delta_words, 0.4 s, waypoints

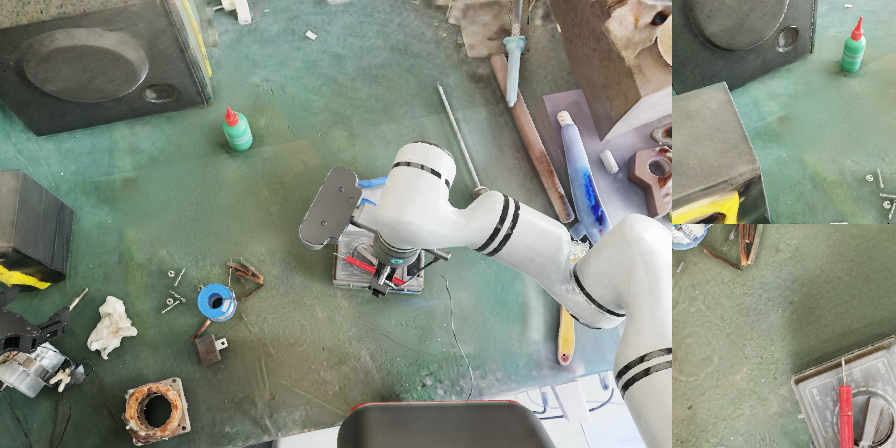R 70 863 181, -1 100 -4, 42 4 91, 23. L -360 743 114, 20 81 55, 93 1 -36, 64. Camera 912, 0 96 28, 100 0 0

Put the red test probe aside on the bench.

R up 1 near 1 tipaway 0 close 3
